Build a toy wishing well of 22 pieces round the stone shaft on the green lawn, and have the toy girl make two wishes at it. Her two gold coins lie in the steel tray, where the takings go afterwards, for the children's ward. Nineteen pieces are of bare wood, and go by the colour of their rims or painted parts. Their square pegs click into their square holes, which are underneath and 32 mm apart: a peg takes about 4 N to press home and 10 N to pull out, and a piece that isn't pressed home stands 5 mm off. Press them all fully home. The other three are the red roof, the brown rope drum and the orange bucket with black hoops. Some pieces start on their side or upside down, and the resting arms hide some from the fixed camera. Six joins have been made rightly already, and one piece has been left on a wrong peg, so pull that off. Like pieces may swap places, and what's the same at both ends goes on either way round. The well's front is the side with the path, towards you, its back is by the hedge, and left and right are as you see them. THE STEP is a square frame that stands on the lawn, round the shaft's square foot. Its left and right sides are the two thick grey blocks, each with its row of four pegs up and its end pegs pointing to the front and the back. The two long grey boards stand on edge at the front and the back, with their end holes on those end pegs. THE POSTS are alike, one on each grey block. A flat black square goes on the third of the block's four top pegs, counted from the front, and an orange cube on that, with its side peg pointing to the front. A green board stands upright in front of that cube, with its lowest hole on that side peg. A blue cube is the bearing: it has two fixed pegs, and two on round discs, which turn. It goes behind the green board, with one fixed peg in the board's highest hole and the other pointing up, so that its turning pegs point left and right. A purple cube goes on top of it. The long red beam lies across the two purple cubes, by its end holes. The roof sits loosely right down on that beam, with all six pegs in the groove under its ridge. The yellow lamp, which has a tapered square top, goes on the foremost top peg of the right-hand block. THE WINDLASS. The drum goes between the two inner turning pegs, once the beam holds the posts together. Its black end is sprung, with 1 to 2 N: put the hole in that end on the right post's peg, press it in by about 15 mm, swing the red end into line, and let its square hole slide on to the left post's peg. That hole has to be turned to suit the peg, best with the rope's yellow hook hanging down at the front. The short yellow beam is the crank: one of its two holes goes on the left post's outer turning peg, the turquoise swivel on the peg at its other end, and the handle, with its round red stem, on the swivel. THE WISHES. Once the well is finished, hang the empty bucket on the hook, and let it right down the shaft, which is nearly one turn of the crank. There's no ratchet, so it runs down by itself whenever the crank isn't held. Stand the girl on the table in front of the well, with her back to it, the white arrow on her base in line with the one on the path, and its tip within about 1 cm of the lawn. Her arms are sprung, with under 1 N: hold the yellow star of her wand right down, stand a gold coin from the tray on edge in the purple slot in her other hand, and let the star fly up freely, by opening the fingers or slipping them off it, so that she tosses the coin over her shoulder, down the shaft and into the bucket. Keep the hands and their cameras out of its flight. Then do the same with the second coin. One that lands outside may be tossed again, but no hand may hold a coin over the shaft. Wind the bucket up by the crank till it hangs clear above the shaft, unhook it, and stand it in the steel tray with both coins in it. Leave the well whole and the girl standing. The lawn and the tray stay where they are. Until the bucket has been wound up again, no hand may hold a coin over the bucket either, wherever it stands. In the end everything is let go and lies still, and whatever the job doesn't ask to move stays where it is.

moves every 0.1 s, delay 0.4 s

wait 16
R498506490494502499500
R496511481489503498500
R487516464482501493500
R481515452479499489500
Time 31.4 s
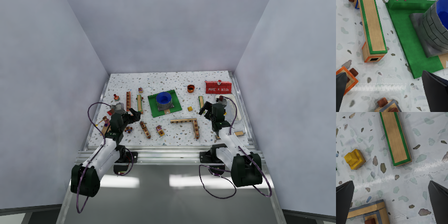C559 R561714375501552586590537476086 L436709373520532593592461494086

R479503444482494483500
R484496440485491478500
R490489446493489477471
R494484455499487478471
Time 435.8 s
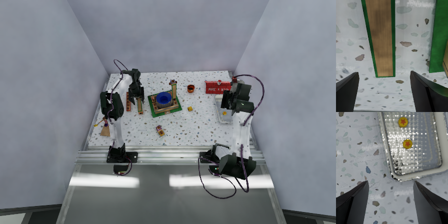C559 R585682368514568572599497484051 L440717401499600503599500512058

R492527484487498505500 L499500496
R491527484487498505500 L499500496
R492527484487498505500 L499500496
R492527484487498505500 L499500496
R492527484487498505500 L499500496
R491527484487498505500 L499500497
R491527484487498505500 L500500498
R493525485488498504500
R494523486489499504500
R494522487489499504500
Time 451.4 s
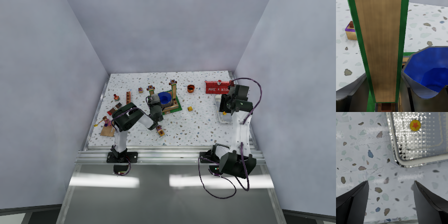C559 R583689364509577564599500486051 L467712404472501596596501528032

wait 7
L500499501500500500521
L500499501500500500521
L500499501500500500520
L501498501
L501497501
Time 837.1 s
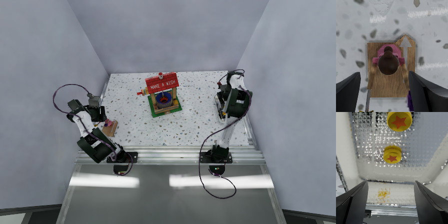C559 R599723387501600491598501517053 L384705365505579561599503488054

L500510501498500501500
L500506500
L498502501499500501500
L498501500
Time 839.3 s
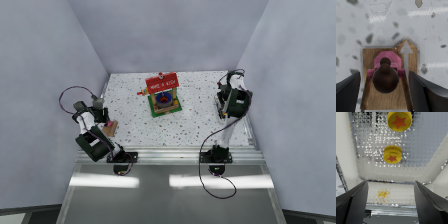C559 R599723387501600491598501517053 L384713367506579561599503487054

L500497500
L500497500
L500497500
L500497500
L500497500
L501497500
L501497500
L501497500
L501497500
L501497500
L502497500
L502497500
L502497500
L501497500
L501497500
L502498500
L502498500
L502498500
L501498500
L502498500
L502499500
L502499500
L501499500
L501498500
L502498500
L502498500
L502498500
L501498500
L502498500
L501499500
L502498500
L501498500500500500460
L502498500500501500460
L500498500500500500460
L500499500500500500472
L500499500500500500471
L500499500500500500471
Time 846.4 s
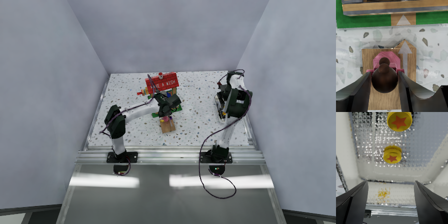C559 R599723387501600491598501517053 L489709372486583554597501523029

L496495510508498503490
L496495510508498503490
L496495510508498503490
L496495510508498503490
L496495510508498503490
L496496508506498503490
L497496505505498502490
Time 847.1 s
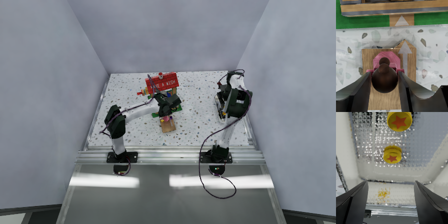C559 R599723387501600491598501517053 L489709372487583554597500523029

L498497504503499501490
L498498503503499501490
L499498503
L499498503
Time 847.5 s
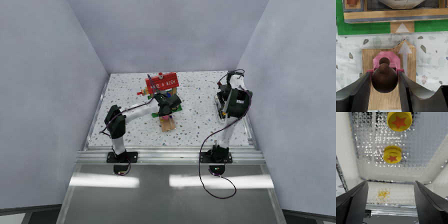C559 R599723387501600491598501517053 L488708374485580558597501524029

L498497502
L498497502
L498497503
L498497503
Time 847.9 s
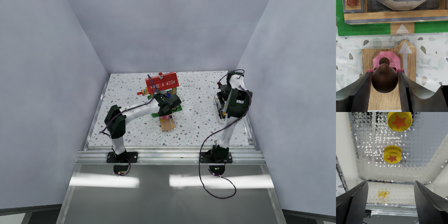C559 R599723387501600491598501517053 L488708374485580558597501524029

L499497502
L499497502
L498497503
L498497503
L498497503
L498497503
L498497503
L498498502
L499498502
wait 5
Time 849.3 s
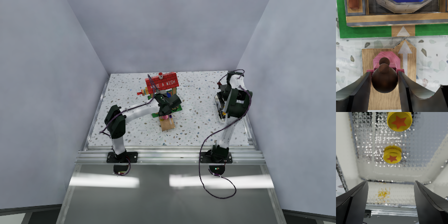C559 R599723387501600491598501517053 L488708375484579559597501525029

L503497500
L505495501500498498490
L505495501
L505496502
L502500501
L500504500499500501490
L501504500
L501504500
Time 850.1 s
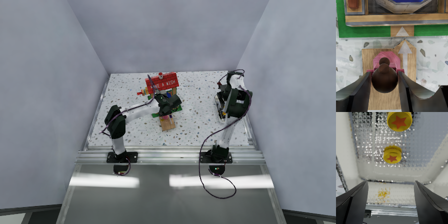C559 R599723387501600491598501517053 L488708375484579560597500526029

L501506501
L502508501
L501510501
L501512501
L499513500
L499514500
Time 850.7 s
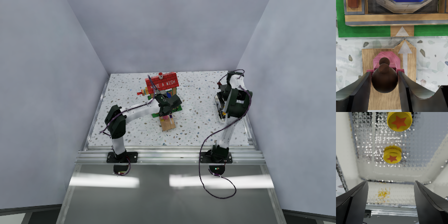C559 R599723387501600491598501517053 L488708375484579560596500526029

L498514498498500502490
L497514496496501503490
L497511497497501503490
L498509497497501502490
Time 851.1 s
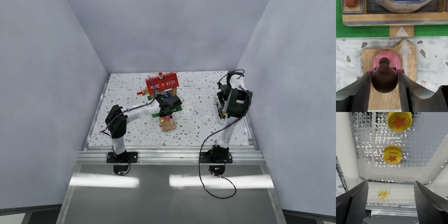C559 R599723387501600491598501517053 L489710375484579560596500526029

L498509497497501502490
L498509497497500502490
L498509497497501502490
L498508498497501502490
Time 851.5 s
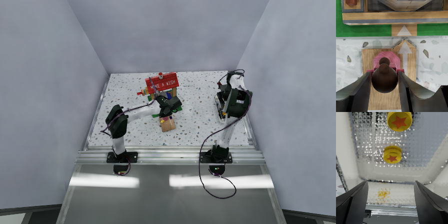C559 R599723387501600491598501517053 L488712374483579559596501526029

L498508497497501502490
L498509497497501502490
L498509497497501502490
L498509497497500502490
L498509497497500502490
L498509497497501502490
L498508497497501502490
L498508497497501502490
L498509497497501502490
L498508497497501502490
L498508497497500502490
L498509497497500502490
L498508497497501502490
L498508497497501502490
L498509497497501502490
L498509497497500502490
L498509497497500502490
L498509497497501502490
L498508497497501502490
L498506498498500501490
L499504499
L499502499499500500490
L500500499
L500500499500500500514
L499501499500500500507
L500501499500500500507
L499502497
L498503496497500501500
L498503495497501501500
L498503495496501501500
L498503494496501501500
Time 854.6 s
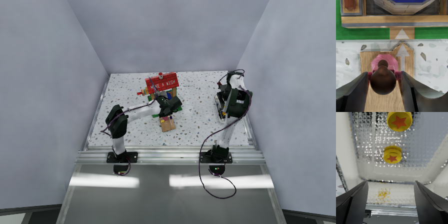C559 R599723387501600491598501517052 L489712376483577561596500527036

L498504494496501501500
L495491492496500501500
L493478490496499501500
L491470484494499502500
L491464480493500502500
L490464462484501501514
L488466446475501501513
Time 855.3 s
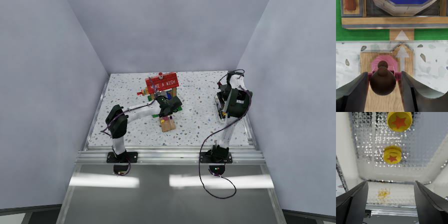C559 R599723387501600491598501517052 L488711376482577561596500527036

L493466432466502495510
L496467422459502491500
L498484434463501490500
L499498450469501491500
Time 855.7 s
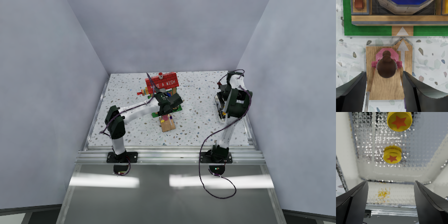C559 R599723387501600491598501517052 L488701372482579559596501528045

L494512468478500496500
L491520481485499499500
L489518486489500501500
L493510490491499500500
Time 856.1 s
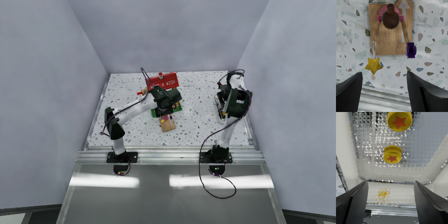C559 R599723387501600491598501517052 L490692360490591540596499527050

L497502491492500498500
L497500490492500498500
L497500490492500498500
L497500490492500498500
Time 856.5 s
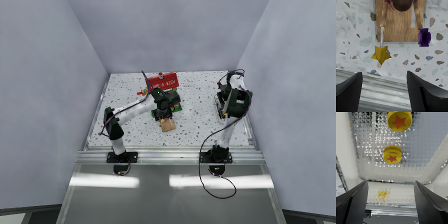C559 R599723387501600491598501517052 L488697356489594531596502526050

L497500490492500498500
L497500490492500498500
L497500490492500498500
L497500491493500498500
L497500491494500499500
L498500493496501500500
L498501494497501501500
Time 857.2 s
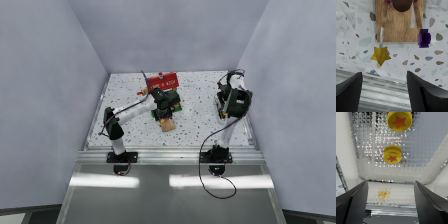C559 R599723387501600491598501517052 L488697356490595530596502527050

L497501494497501501500
L497501494497501501500
L497501495497501501500
L497501495497501501500
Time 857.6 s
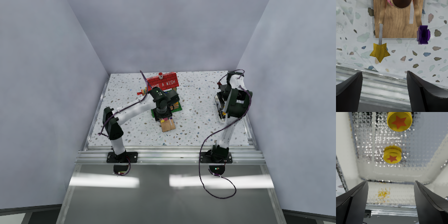C559 R599723387501600491598501517052 L488696355492596527596500528050

L497501495
L497501495
L496501495
L496501496
L496501496
L496501496
L496501496
L496501496
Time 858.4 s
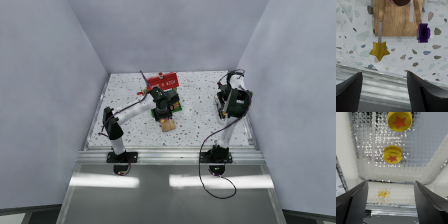C559 R599723387501600491598501517052 L489697355493596527596500528050

L497501497
L497501498
L498502498
L499502499
L499502499
hold
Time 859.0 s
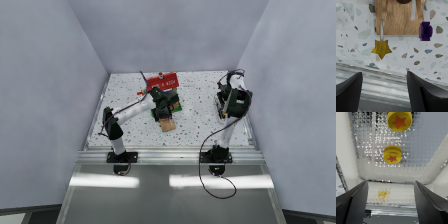C559 R599723387501600491598501517052 L488696354492596525596500527050

hold
R502505503502500498500 L500506503501502500500
R504510505504500497500 L500511505502503500500
R504521503503500498500 L500516507502503499500
R503527502501500499500 L503517510502502498500
R503525502 L504516511502501497500
R502524502 L505515510502501497500
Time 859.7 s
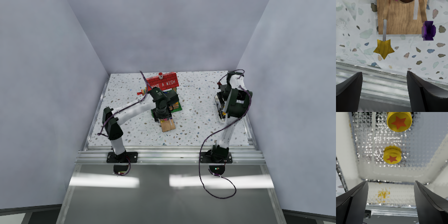C559 R599724387501600491598501517052 L487697353491597524596502527050

R502522499500500499500 L505514508502500498500
R502520498 L505513507
R502515499499500500500 L505510506501500499500
R501513498 L503509505
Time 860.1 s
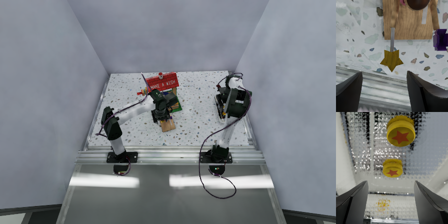C559 R599730387501600491598500517052 L485703354490597524597504525050

R501508499 L504504505
R501505500 L505501505502500498500
R501503501 L506500504
R501503501 L506500504
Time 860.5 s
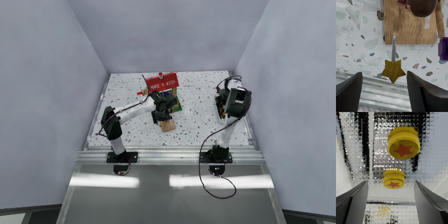C559 R599734386501600491598500517052 L484706355489597523597504525050

R501503501 L505500504
R501503501 L505500504
R501503501 L505500504
R501503501 L505500504
R501501502 L505500504
R501499502 L505500504
R501499503 L503500503
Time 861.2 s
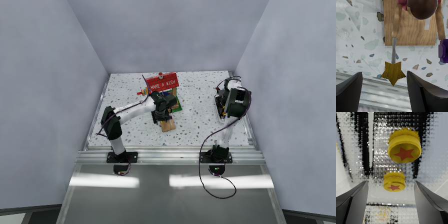C559 R599735385501600490598501517052 L484706355490597523597504525050

R501499503 L502500502
R501499503
R501499502
R501499503
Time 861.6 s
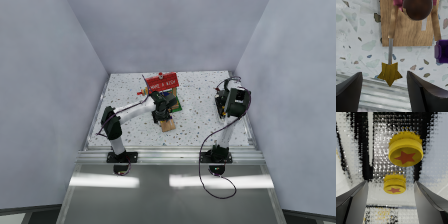C559 R599736385501599489598501517052 L485706356491597524597503526050

R501499503
R501498503
R501499503
R501499502
R501499502
R501498502
R501499502
R501499502
R501499502
R501499502
R501499502
R501499502
R501499502
R501499502
R501499502
R501499502
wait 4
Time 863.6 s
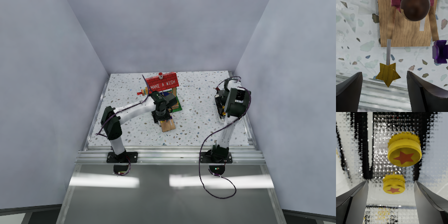C559 R599735386501599490598501517052 L485706356491597525597502526050

R500500499500500500495 L500500500500500500495
R500500499500500500495 L500500500500500500495
R500500499500500500494 L500500500500500500494
R500500499500500500494 L500500500500500500494
R500500499500500500494 L500500500500500500494
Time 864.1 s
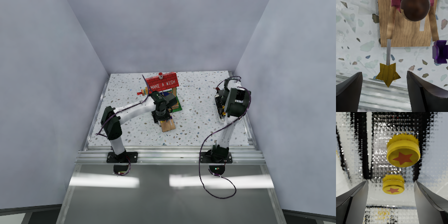C559 R599735386501600490598501517052 L485706356491597525597502526049

R500500499500500500494 L500500500500500500494
R500500499500500500494 L500500500500500500494
R500500499500500500494 L500500500500500500494
R500500499500500500494 L500500500500500500494
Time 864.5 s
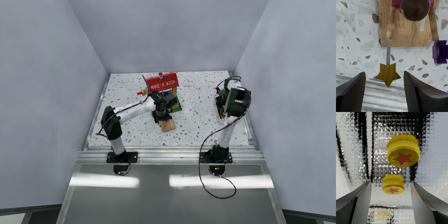C559 R599735386501600490598501517044 L485706356491596525597502526041

R500500499500500500494 L500500500500500500494
R500500499500500500494 L499500499499500501494
R500500499500500500494 L499500499499500501494
R500500499500500500494 L499500499499500501494
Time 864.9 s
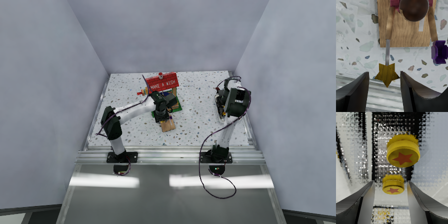C559 R599735386501600490598501517036 L486706356492596525597502526033

R500500498500500500494 L499500499499500501495
R500500498500500500494 L499500499499500501495
R500500498500500500494 L499500500499500501507
R500500498500500500495
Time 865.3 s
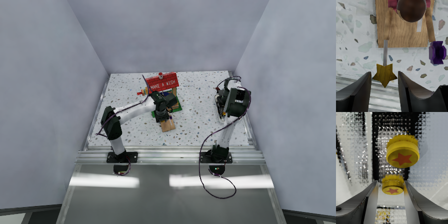C559 R599735386501600491598500517028 L486706356492596525597501526029

R499500498500500500495
R500500498500500500507
hold
hold
